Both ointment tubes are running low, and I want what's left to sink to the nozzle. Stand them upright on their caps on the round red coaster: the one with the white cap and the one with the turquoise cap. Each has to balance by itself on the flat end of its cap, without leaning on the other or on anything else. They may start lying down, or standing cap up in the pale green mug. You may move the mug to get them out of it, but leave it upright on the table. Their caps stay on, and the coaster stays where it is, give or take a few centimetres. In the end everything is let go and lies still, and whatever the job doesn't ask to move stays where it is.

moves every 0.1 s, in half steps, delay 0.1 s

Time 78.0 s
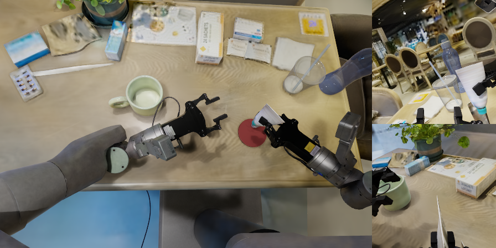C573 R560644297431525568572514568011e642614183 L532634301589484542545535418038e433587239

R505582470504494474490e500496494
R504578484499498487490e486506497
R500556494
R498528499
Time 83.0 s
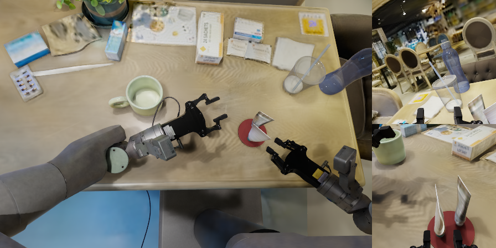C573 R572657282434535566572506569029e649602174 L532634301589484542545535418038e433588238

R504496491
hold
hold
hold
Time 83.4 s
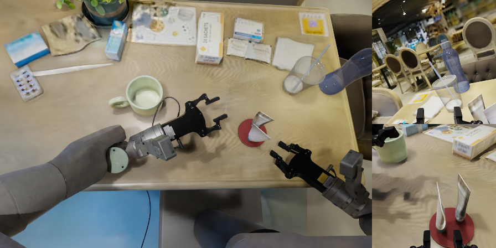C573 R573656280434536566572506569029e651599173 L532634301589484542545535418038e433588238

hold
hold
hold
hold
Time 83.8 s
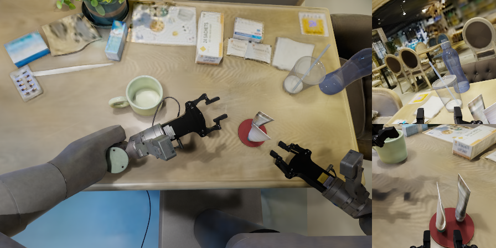C573 R573656280434536566572506569029e651599173 L532634301589484542545535418038e433588238

hold
hold
hold
hold
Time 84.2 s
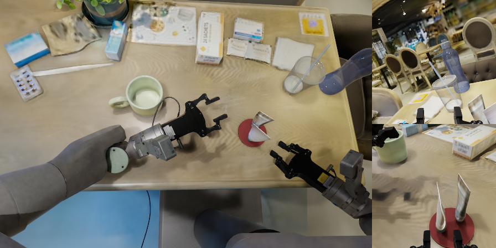C573 R573656280434536566572506569029e651599173 L532634301589484542545535418038e433588238

hold
hold
hold
hold
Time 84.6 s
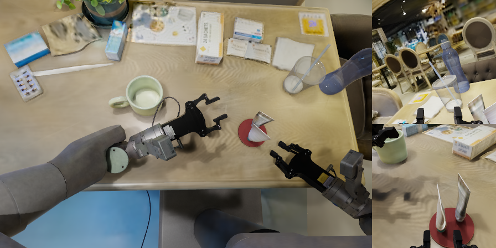C573 R573656280434536566572506569029e651599173 L532634301589484542545535418038e433588238

done
